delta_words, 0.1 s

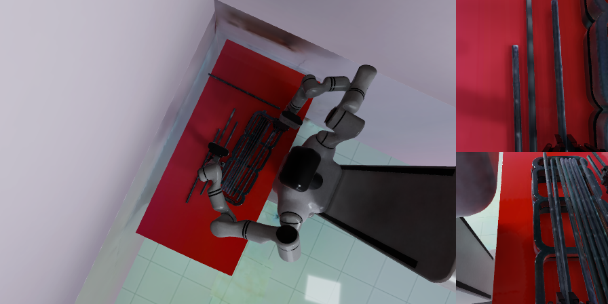R 248 1238 163, -25 85 -46, -87 1 50, 11. L -51 1292 16, 9 98 18, 89 0 -45, 11. Camera 1326, 0 100 4, 100 0 0

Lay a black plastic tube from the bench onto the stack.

R close 11 L left 2 up 17 away 2 tipaway 0 close 11
